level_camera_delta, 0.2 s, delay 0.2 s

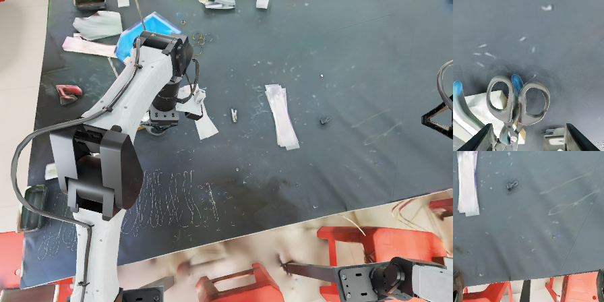R 416 343 220, -7 89 45, 100 3 10, 98. L -148 580 338, -26 96 -1, 17 3 -99, 50. Camera 655, 5 92 40, 100 -5 0

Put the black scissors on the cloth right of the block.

R500500500 L492507502497510488501
